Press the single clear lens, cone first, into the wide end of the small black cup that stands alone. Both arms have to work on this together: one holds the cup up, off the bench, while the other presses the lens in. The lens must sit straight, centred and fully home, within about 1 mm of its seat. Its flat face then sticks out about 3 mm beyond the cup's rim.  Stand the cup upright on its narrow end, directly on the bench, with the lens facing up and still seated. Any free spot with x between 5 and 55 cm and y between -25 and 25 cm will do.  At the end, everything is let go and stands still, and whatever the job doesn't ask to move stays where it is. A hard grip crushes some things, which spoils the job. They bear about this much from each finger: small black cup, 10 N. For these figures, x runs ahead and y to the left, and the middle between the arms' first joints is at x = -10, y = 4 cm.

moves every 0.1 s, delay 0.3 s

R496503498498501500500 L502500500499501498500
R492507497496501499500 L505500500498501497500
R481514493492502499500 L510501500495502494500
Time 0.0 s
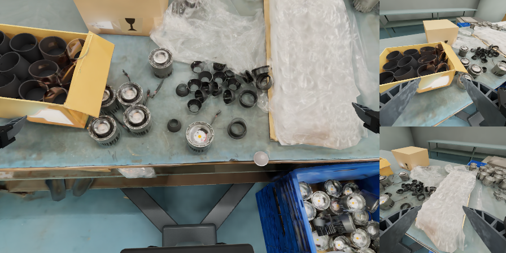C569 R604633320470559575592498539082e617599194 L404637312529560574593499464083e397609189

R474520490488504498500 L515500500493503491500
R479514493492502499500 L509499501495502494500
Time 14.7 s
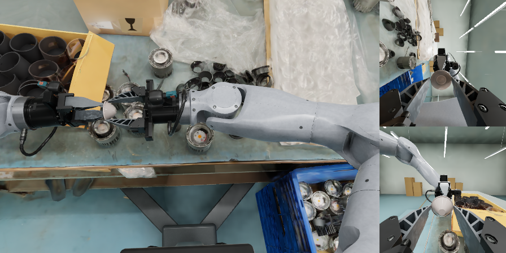C569 R457636312400500497497500600044e589610286 L458636312600500503500400500044e392583255

hold
R500500500500500500514
R500500500500500500514
R500500500500500500511
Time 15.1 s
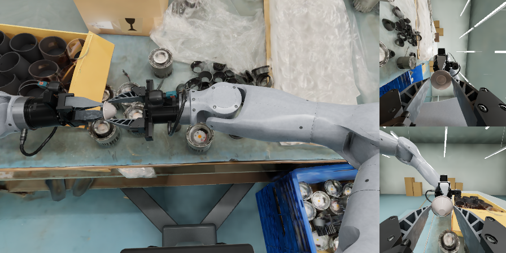C569 R457636312400500497497500600044e589610286 L458636312600500503500400500044e392583255

hold
hold
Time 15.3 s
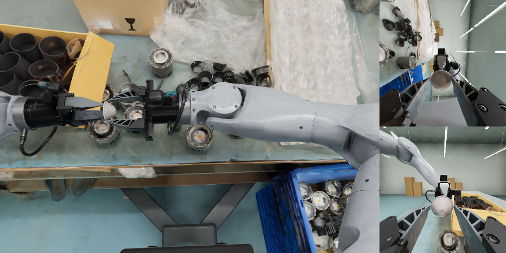C569 R457636312400500497497500600055e589610286 L458636312600500503500400500044e392583255

hold
hold
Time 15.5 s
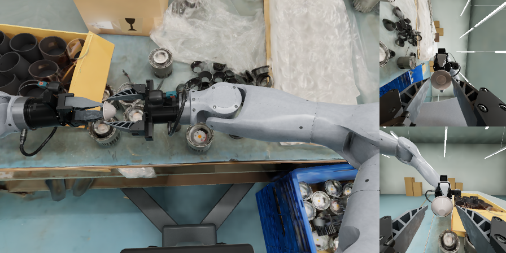C569 R457636312400500497497500600057e589610286 L458636312600500503500400500044e392583255

R504500500
R508500500
R515502500500500498500
R520503501500500496500
R522508503500500491500
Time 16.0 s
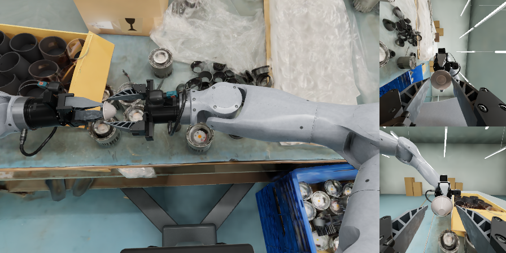C569 R458636312400500497497500600057e590609286 L458636312600500503500400500044e392583255

R521511505500500487500
R518513506501500483500
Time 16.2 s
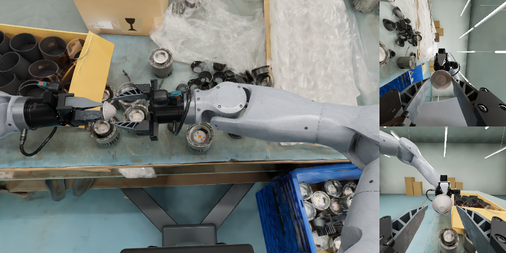C569 R461636312400502497497500600057e592609285 L458636312600500503500400500044e392583255

R515514507501500481500
R514514507501500481500
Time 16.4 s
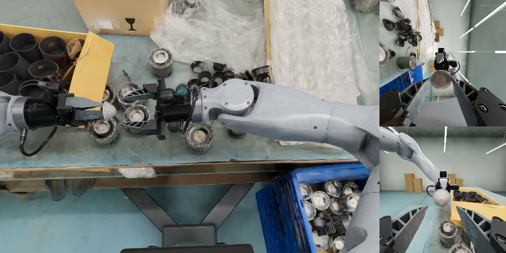C569 R465639313400509497497501600057e595606284 L458636312600500503500400500044e392583255

R514514507501499481500
R513515506501499481500
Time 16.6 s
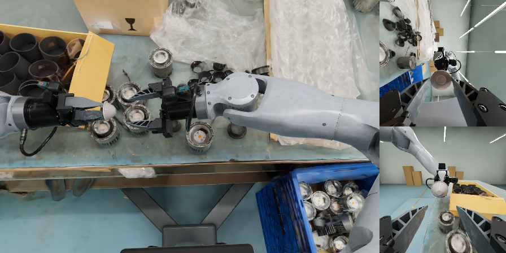C569 R468642314403522497497501600057e596602283 L458636312600500503500400500044e392583255

R512515507501500480500
R512515506500500480500
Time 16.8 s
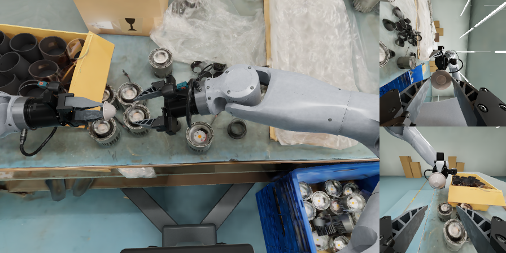C569 R471646316407536497497501600057e597598284 L458636312600500503500400500044e392583255

R512514506501499481500
R512514507501499481500
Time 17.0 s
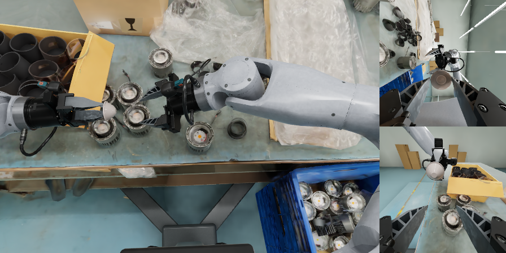C569 R475650318415552497497501600057e595593285 L458636312600500503500400500044e392583255

R512515507500499480500
R512515507500500480500
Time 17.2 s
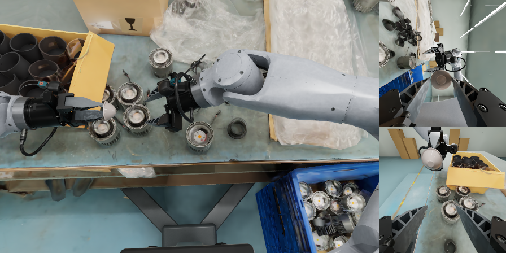C569 R477653319420561497497501600057e594591286 L458636312600500503500400500044e392583255

R512515508501500480500e480488511
R512515507501499481500
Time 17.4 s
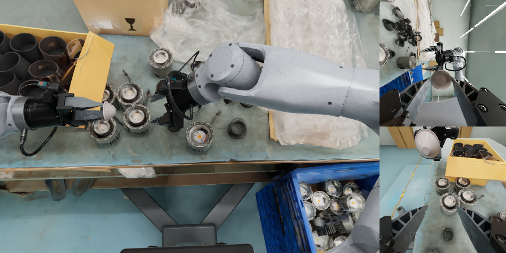C569 R480657320432574497497501600057e590586289 L458636312600500503500400500044e392583255

R511515506500499481500
R511517506500499480500
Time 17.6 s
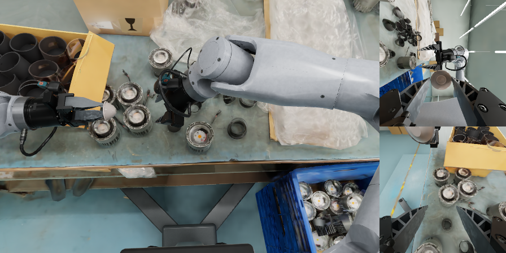C569 R482659322441581498498501600057e587584290 L458636312600500503500400500044e392583255

R510518506501499480500
R509523505501499481500
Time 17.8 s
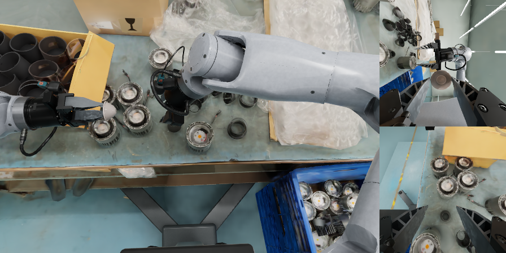C569 R486663323456590498497501600057e581582293 L458636312600500503500400500044e392583255

R507526503500499483500
R504521501500499488500e466490506
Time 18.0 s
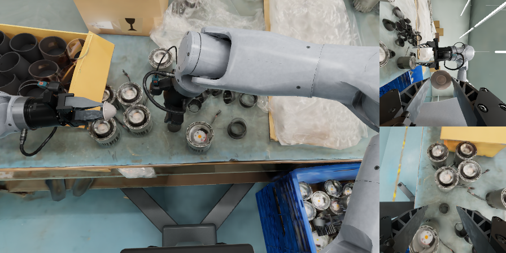C569 R488666324465594499497501600057e577580294 L458636312600500503500400500044e392583255

R501517499500500491500e470489504
R503514502501500492500
